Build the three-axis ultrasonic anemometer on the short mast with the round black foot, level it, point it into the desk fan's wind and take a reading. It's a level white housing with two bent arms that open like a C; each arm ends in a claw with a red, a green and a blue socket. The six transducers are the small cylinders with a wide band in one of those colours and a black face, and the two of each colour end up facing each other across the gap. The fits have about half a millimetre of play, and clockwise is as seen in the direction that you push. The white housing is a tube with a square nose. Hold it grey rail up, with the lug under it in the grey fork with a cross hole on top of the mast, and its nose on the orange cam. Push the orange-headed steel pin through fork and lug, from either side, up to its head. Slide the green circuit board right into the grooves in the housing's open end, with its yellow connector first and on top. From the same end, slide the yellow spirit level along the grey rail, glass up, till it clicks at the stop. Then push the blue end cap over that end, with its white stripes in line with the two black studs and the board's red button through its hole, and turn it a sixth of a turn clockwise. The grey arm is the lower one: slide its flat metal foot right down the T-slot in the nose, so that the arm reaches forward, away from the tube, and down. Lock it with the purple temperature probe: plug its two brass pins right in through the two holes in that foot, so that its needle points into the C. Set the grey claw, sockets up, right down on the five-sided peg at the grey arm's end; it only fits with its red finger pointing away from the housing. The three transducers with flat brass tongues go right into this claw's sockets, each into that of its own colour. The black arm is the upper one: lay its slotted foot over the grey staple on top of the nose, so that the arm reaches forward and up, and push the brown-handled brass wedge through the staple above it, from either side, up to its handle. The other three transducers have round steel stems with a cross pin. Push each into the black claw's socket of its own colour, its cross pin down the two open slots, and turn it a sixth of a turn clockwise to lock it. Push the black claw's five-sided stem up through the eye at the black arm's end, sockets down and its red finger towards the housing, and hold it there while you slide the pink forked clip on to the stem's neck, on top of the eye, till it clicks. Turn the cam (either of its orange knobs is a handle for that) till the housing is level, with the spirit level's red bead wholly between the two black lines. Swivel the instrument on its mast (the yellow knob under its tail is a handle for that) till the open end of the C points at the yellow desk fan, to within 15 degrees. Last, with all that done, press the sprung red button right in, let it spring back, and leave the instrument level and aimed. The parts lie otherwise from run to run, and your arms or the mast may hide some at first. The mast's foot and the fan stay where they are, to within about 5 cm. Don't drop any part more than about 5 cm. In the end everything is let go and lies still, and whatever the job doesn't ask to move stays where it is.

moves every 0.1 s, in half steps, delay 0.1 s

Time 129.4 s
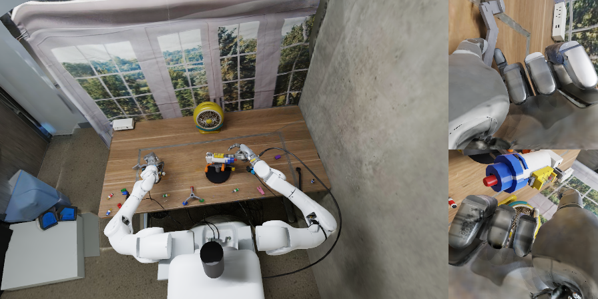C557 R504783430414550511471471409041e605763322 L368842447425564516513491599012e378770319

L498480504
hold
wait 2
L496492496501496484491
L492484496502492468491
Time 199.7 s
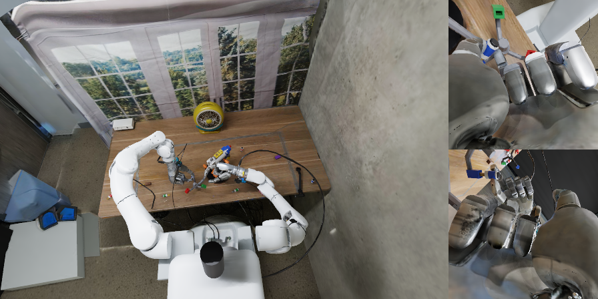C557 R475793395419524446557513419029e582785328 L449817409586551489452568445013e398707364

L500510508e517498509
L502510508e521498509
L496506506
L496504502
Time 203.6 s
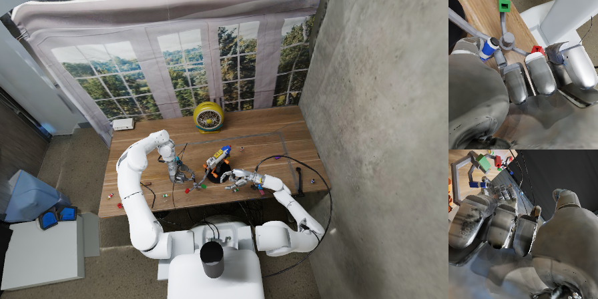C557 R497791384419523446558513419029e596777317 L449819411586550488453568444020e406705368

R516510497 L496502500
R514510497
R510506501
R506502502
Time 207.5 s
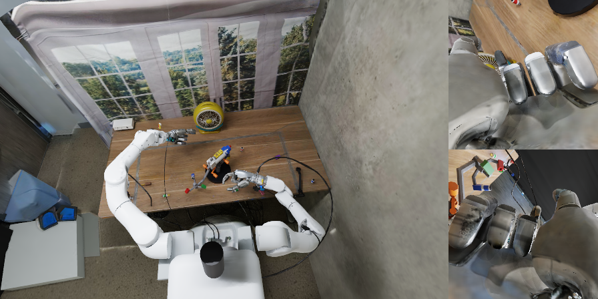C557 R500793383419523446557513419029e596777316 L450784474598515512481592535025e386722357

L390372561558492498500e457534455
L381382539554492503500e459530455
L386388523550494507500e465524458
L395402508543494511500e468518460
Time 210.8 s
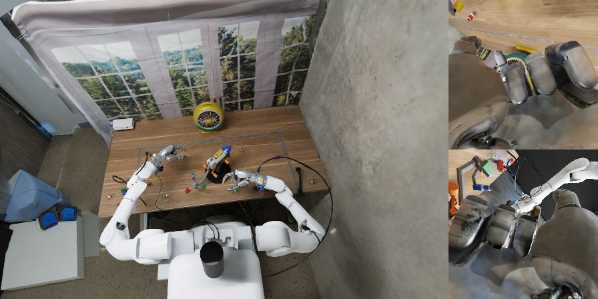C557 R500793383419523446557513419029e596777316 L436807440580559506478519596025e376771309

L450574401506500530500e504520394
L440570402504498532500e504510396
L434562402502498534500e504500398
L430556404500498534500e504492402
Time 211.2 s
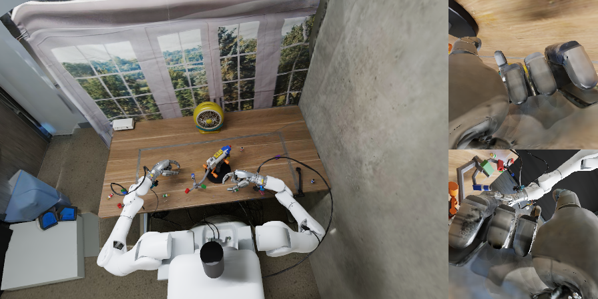C557 R500793383419523446557513419029e596777316 L426821422564577510475509596025e377774290

L427548407500498534500e504484408
L429542412498500532500e503480416
L433534418498500530500e503476426
L438528426496500528500e502476434
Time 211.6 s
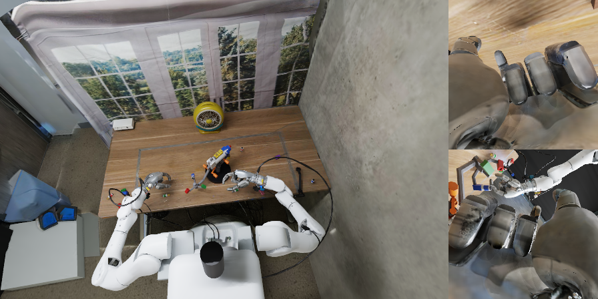C557 R500793383419523446557513419029e596777316 L411830405543590510473502596025e378771274

L446522437496500526500e501476446
L457514449497502520500e503480458
L470510462497502514500e502484468
L481506477500500508500e501490480
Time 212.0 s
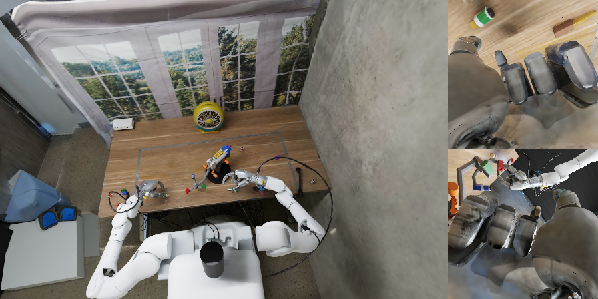C557 R500793383419523446557513419029e596777316 L401834394528596508474500596025e378767264

L493502488e501494490
L498500496
hold
hold
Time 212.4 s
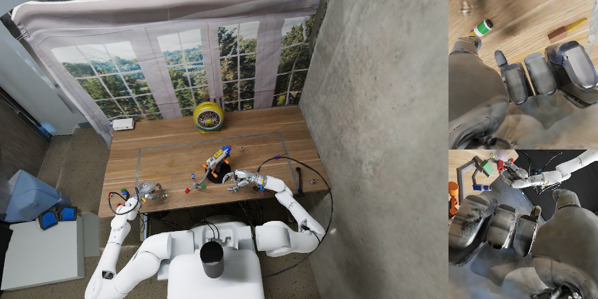C557 R500793383419523446557513419029e596777316 L400835392525596508474499596025e378766262

hold
L502504502
L502510502
L504516500
L504518500
L504514500
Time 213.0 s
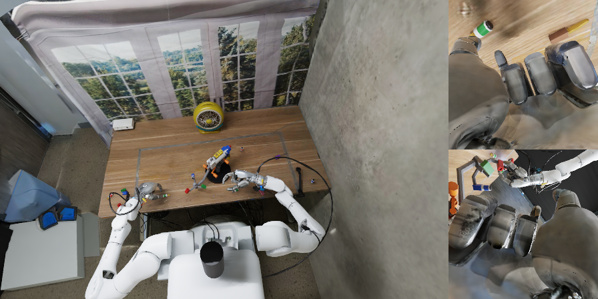C557 R500793383419523446557513419029e596777316 L400836392525596508474499596025e378767262

L502508500
hold
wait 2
L504518502500502502500
L506532502
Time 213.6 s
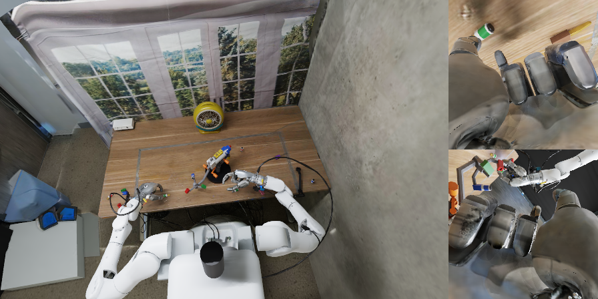C557 R500793383419523446557513419029e596777316 L400838392525596508474499596025e378767263

L510536503500502502500
L508526502502502502500
L506520502
L504518500
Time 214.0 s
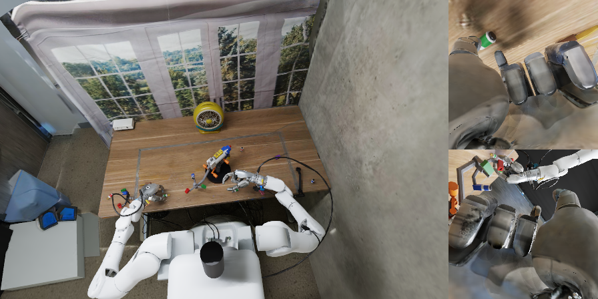C557 R500793383419523446557513419029e596777316 L401844393524597509475497597025e379769264

L504518500
L504516500
L502512500
L502512500500500500496
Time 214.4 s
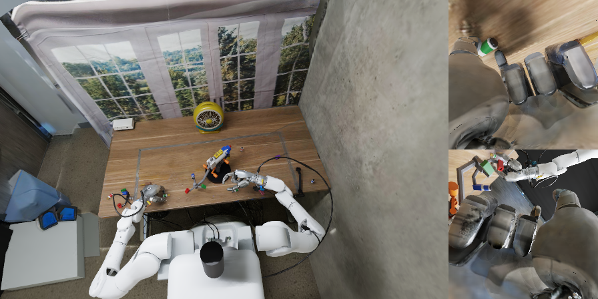C557 R500793383419523446557513419029e596777316 L402847393524597509475497597025e379770265

L502514500
L504510500
L502504500498500500477
L502504498498500500477
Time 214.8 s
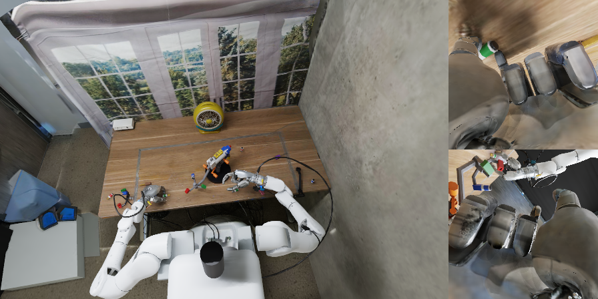C557 R500793383419523446557513419029e596777316 L402848393524597509475497597019e380770266

L500502498500500500489
L500502498500500500489
L500502498500500500489
hold
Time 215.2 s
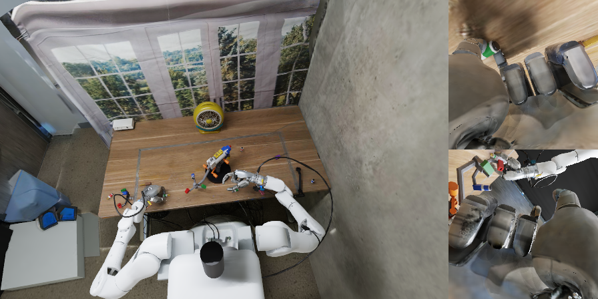C557 R500793383419523446557513419029e596777316 L403848393524597509475497597013e380770265

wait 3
L500490500
L498478500
L500462500
L498450504
L516422507499500488490
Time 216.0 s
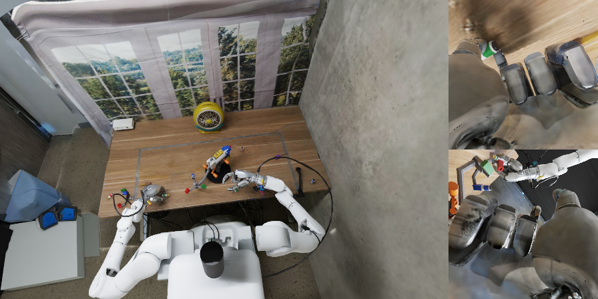C557 R500793383419523446557513419029e596777316 L403845393524597508475498597013e379769264

L531396510497498476490
L539382516496504472490
L539384516494508472490
L539388520489518477490
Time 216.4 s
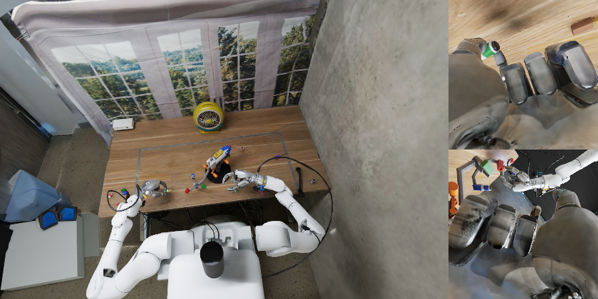C557 R500793383419523446557513419029e596777316 L410827393541591503476508597013e377767265

L543392521489526481490
L541408525489530491490
L539424522486532499490
L541442521485534509490
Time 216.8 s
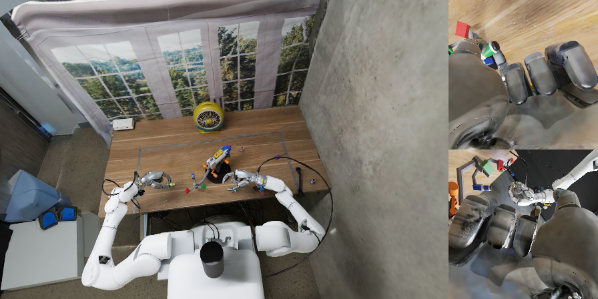C557 R500793383419523446557513419029e596777316 L419809395551585484495521598013e371763278

L539454520487534515490
L539466518489530523490
L537476516488526527490
L539482512490524531490e498480592
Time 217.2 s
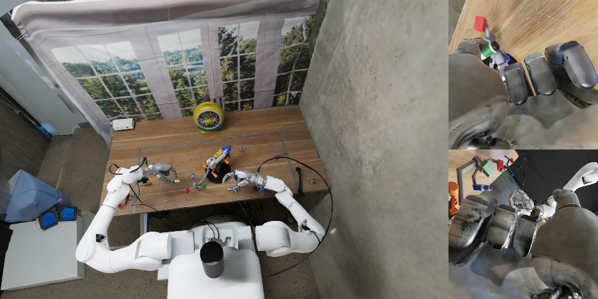C557 R500793383419523446557513419029e596777316 L427802397536587465513532594013e365753297

L539486512492520534490e510500591
L549486515496516534490
L547488513498514536490
L550494509498510536490
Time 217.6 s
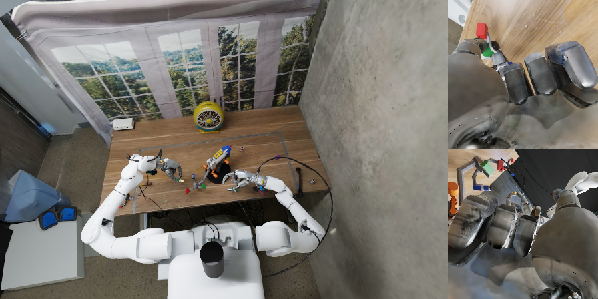C557 R500793383419523446557513419029e596777316 L432803398509589456514543589013e367751314

L552498509498506536490e528494592
L552504505500502536490e528476592
L546508505500500538490
L546512501500498536490
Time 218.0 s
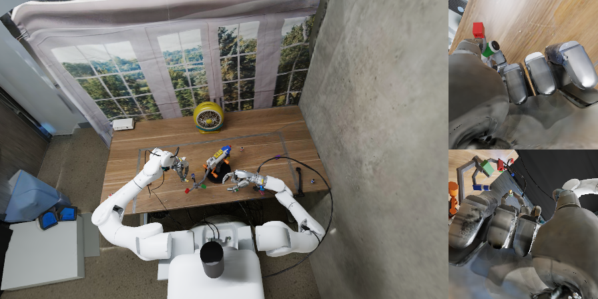C557 R500793383419523446557513419029e596777316 L440805400485588454502547588013e372750331

L540514502502494540490
L536518502505490542490e570366631
L534522502507486549490e604358639
L526524506509484551490e632366632
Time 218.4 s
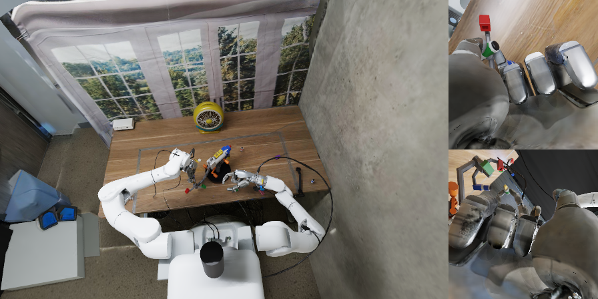C557 R500793383419523446557513419029e596777316 L449808399472583452489547588013e381736350

L515522509511484549490e642386611
L505514512510488539490
L505508510507494518490
L510508503504498504490
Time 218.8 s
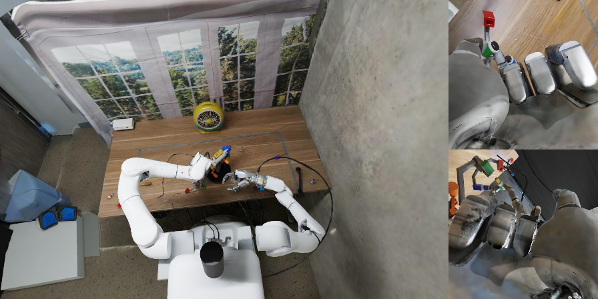C557 R500793383419523446557513419029e596777316 L454813400456576453470538588013e402719367

L510510499e523482509
L512510499e525478510
L510502505
L512504505
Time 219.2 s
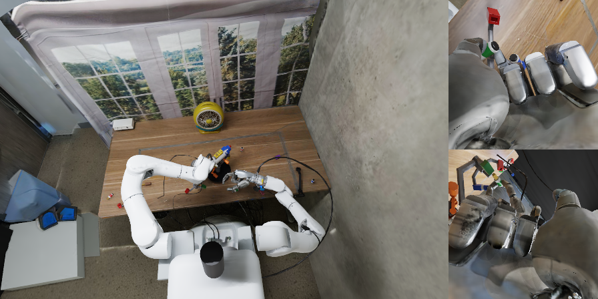C557 R500793383419523446557513419029e596777316 L455815399456576453470537588013e407717369

L508504500
L504502498e514486505
Le510484503
L502494506
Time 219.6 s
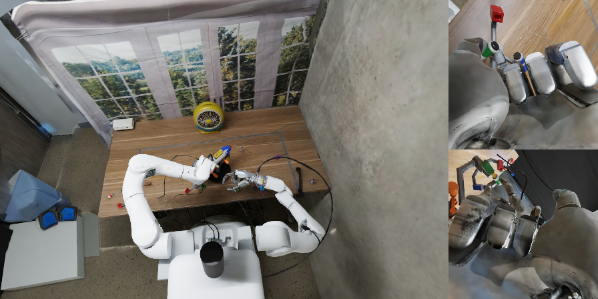C557 R500793383419523446557513419029e596777316 L457816399456576452469537588013e409716370

L502496504
hold
hold
hold
